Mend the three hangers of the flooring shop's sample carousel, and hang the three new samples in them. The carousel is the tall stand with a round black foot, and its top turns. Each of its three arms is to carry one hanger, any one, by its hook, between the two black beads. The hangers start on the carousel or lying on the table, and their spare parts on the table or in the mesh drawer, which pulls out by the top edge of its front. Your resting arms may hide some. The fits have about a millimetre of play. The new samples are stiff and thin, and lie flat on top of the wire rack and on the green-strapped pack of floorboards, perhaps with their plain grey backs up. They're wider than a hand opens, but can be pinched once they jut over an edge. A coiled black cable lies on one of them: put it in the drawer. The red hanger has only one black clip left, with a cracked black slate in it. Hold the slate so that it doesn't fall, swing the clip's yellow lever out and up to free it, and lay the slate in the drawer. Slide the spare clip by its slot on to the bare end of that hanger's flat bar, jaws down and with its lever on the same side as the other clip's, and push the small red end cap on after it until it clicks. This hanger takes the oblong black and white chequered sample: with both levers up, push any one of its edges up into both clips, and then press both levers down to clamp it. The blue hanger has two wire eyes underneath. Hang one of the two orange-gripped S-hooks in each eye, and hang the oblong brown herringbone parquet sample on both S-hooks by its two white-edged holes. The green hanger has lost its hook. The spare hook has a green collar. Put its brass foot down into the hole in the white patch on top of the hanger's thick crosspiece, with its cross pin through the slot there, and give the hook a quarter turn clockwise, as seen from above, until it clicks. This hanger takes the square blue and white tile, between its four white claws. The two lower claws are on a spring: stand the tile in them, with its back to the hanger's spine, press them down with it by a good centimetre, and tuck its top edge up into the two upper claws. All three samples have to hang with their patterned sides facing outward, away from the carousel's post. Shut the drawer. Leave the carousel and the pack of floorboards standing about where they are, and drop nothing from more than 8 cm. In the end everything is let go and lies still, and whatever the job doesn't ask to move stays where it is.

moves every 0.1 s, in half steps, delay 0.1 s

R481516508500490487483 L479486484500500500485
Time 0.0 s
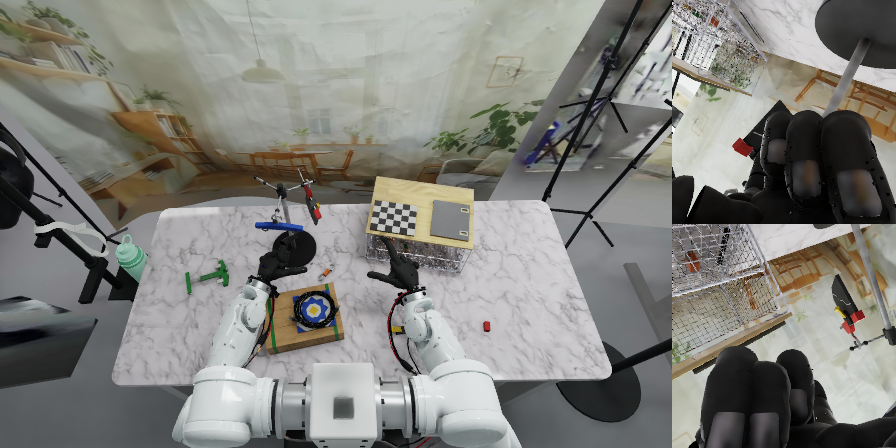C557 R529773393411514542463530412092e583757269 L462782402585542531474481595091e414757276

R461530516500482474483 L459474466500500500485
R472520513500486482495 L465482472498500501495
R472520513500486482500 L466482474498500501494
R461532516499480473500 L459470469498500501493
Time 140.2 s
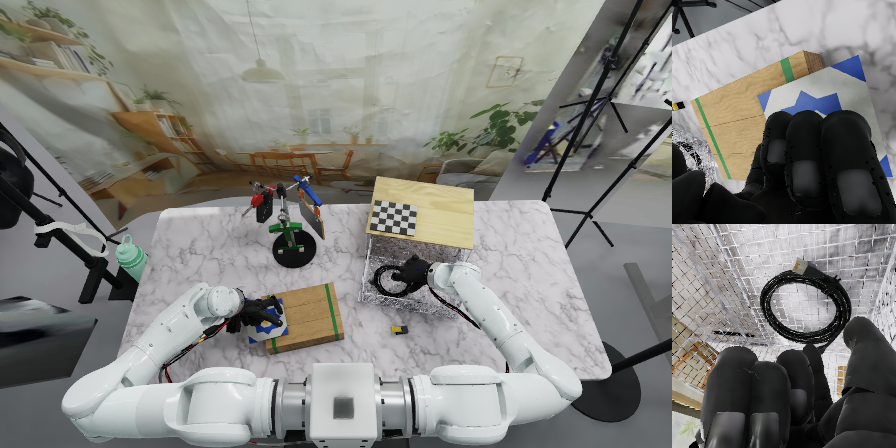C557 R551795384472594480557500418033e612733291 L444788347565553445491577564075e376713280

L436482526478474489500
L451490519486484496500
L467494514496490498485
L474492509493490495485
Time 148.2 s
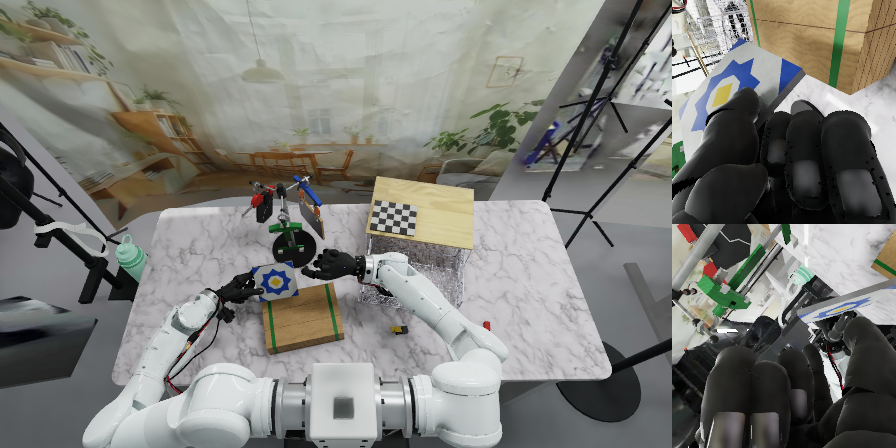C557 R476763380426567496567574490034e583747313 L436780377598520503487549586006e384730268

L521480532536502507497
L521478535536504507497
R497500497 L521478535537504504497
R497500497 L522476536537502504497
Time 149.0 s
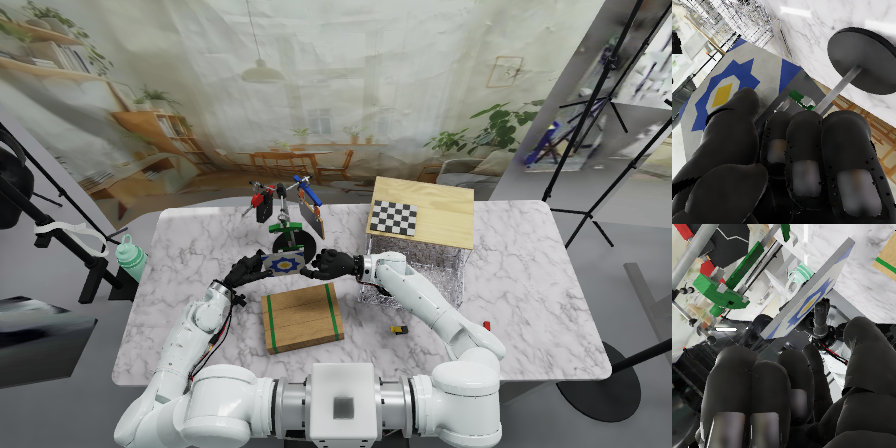C557 R476763381426567496567574490034e582747314 L443772389596525511489501599006e392741273

L507494512510500502497
L507494512513500503497
L510492512511502501497
L510492512511502501497
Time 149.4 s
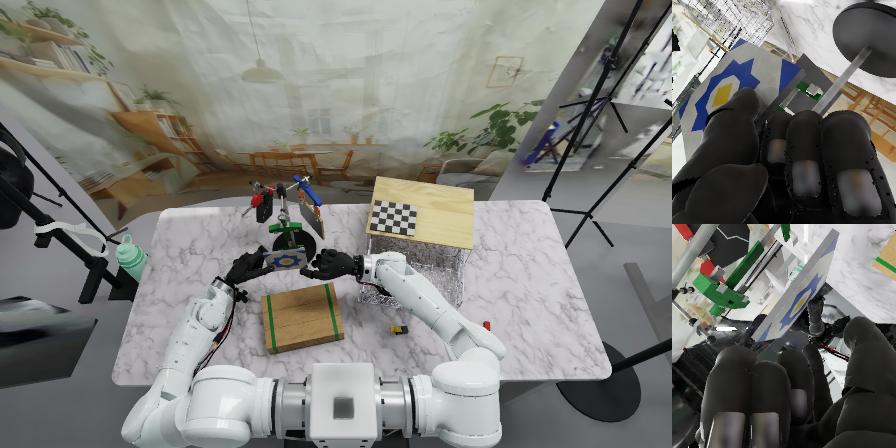C557 R476763381426567496567574490034e582747314 L444771392596525512489494599006e394743275

L509490514511500501497
L509492511511500501497
L506494508508502501497
L504498505
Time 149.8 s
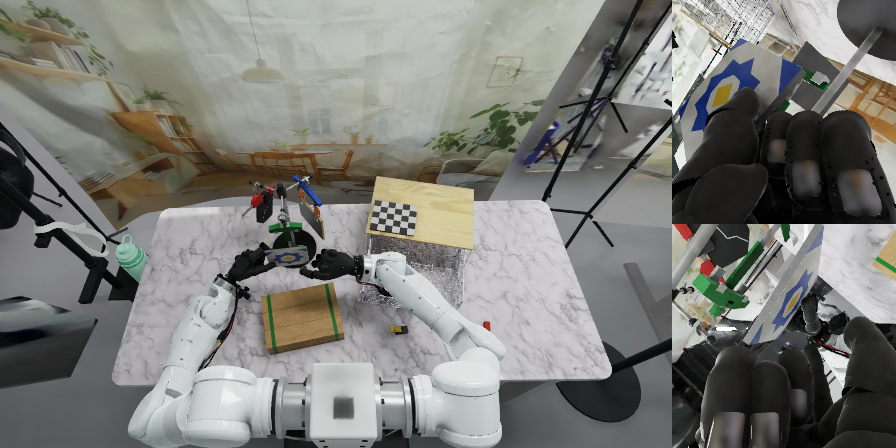C557 R476763381426567496567574490034e582747314 L446769394596525514489486599006e396745277

hold
hold
L504500499
L504500499
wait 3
L499498527
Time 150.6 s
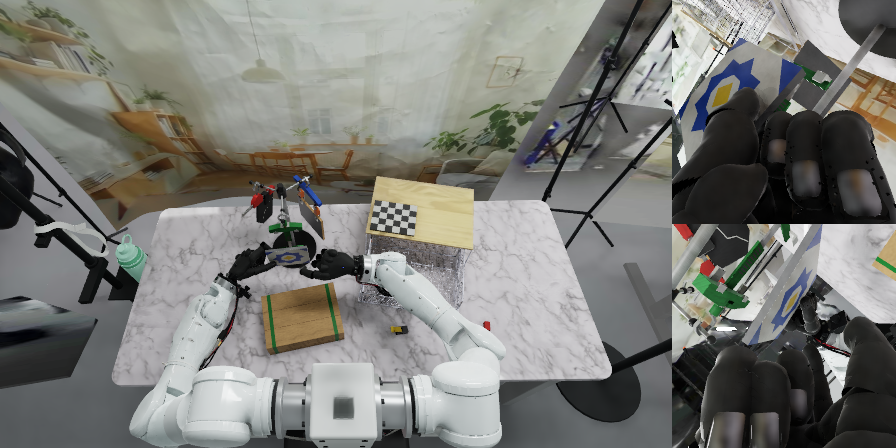C557 R476763381426567496567574490034e582747314 L446769394596525513490486599006e397745279

L494498553
L492496563502500499497
L493496555
L494498543
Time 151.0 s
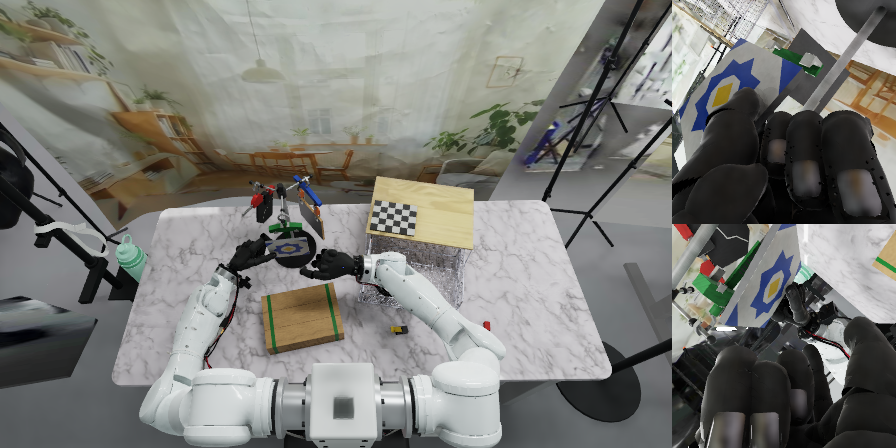C557 R476763381426567496567574490034e582747314 L445769404596525513490486598006e399747286

L495498525
L499502514
L499506508
L499508508
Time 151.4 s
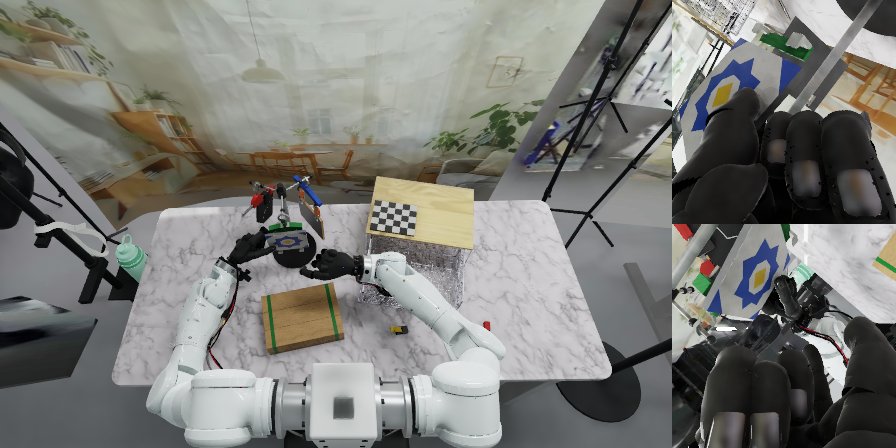C557 R476763381426567496567574490034e582747314 L444769408596524514490485598006e401747291

L498506510
L499508511
L499508511
L499512506
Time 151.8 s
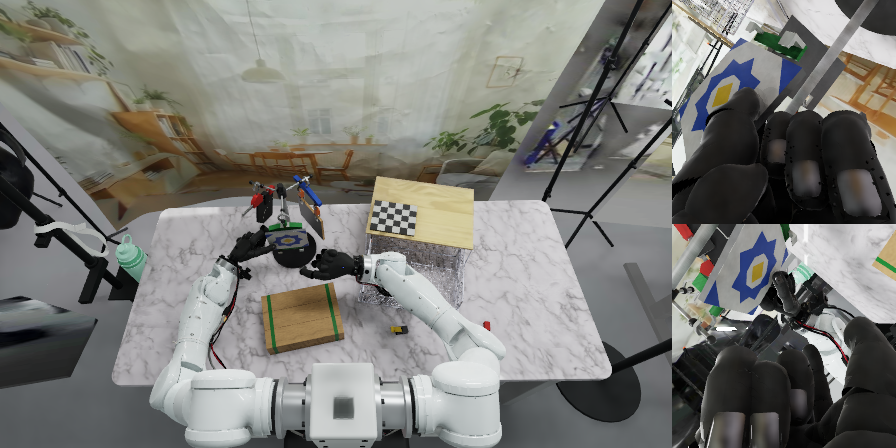C557 R476763381426567496567574490034e582747314 L444770410596524514490485598006e402747293

L500514503
L498512501
L498512501
L500514500
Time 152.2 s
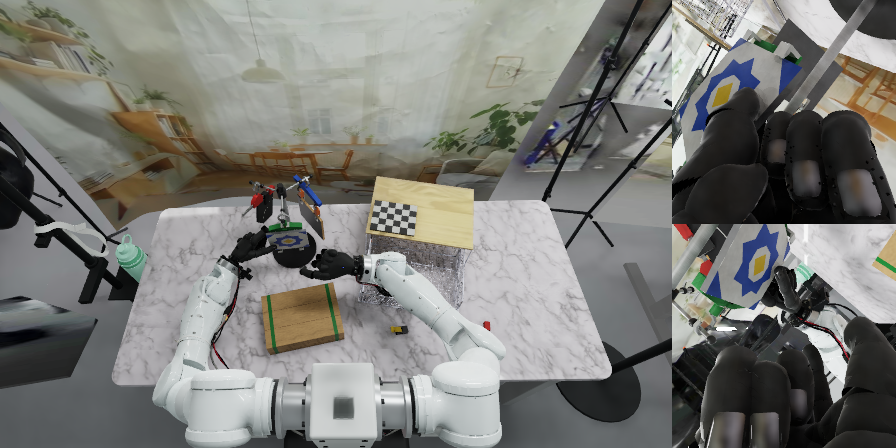C557 R476763381426567496567574490034e582747314 L444772411596525513490485598006e403748294

L500512500
L497506500
L497502500
hold
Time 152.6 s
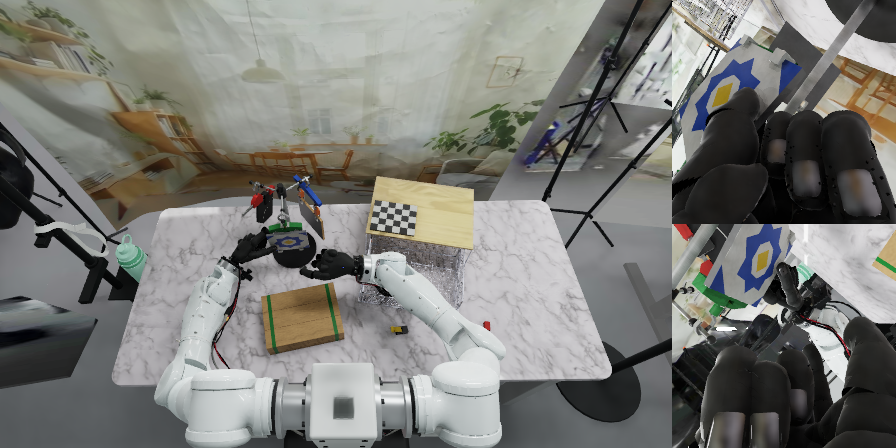C557 R476763381426567496567574490034e582747314 L444773411596524513490486598006e404748295

hold
L499508498497502500497
L499514496494502499497
L499518496493500501497
L501520494493500501497
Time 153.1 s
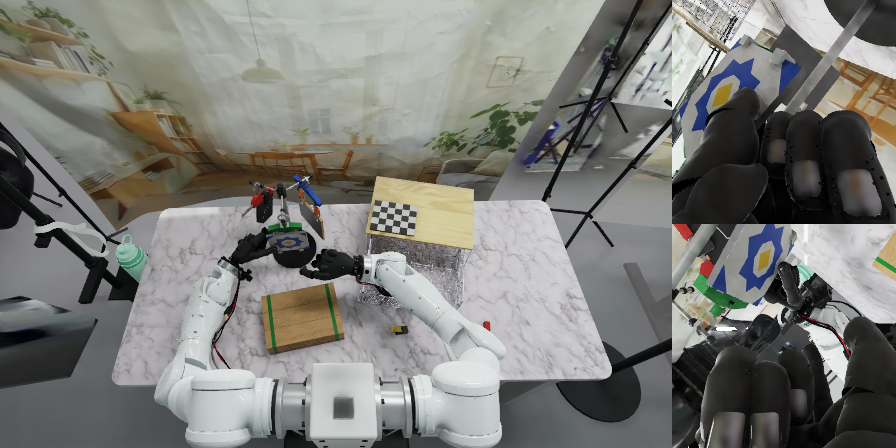C557 R476763381426567496567574490034e582747314 L444774411596524512490488599006e404748295

L500518497489500499497
L500514500483500498497
L500508503483502501497
L499502506486502501497
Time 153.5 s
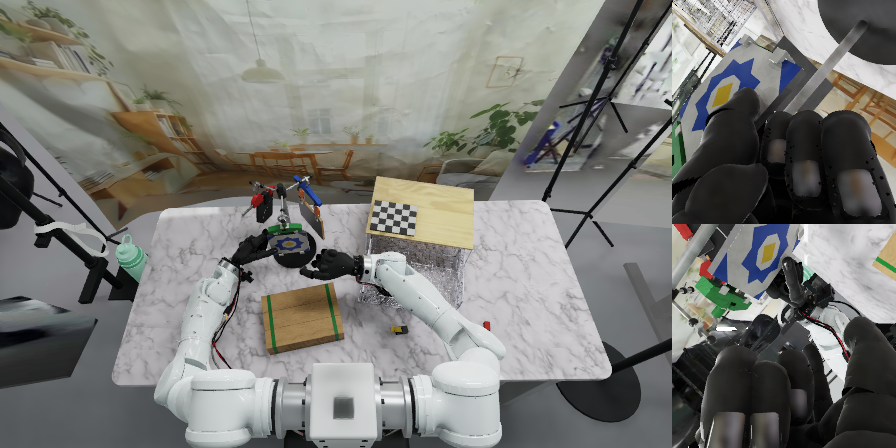C557 R476763381426567496567574490034e582747314 L444777411597524510491498600006e403748295

L498500507484500500497
L498502504484500500497
L498496501493500501497
L500492500
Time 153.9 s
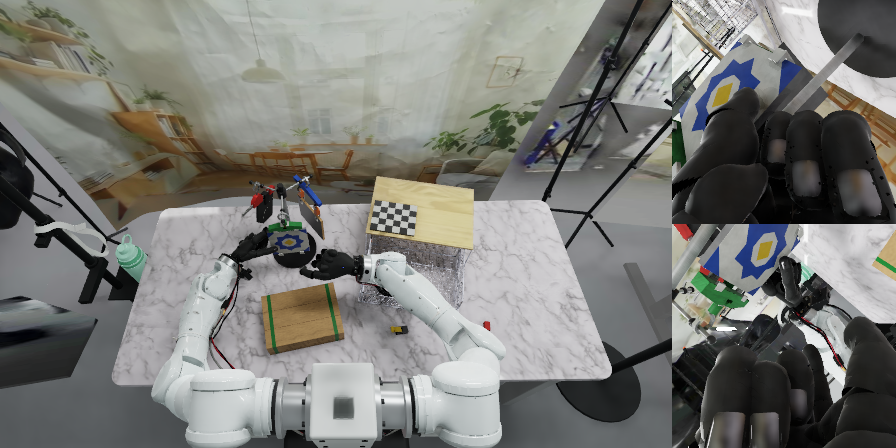C557 R476763381426567496567574490034e582747314 L444776412597524508490506599006e402747296

L499488498
L497490497
L497494497
hold
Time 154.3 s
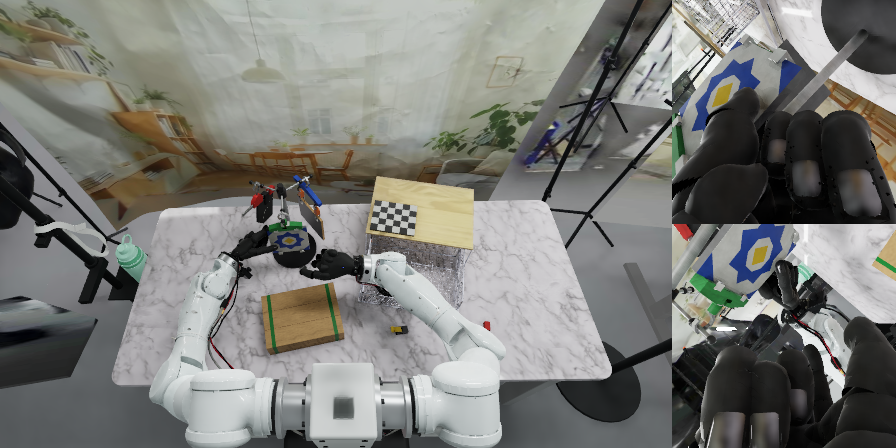C557 R476763381426567496567574490034e582747313 L445774412597525508490506599006e401746296

hold
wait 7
R498500504487506506500 L498500507506500501497
R496500508472512510500 L497500515511500501497
R496500508466516512500 L499500514508500501524
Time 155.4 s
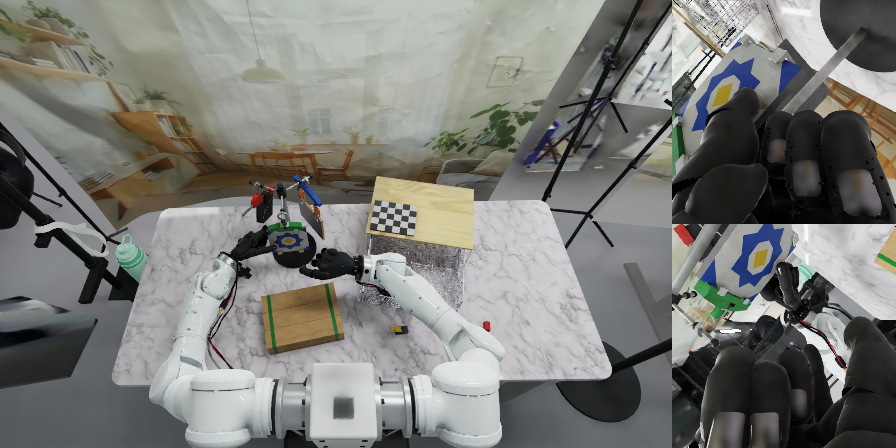C557 R476763382423563493563575479034e581749312 L443774413596525509490502600006e401746296

R496500508466516512500 L502500506503500500524
R497500505468514511500 L475492497498500501514
R498500507470512511500 L447484492
R499498506481508508500 L452486495
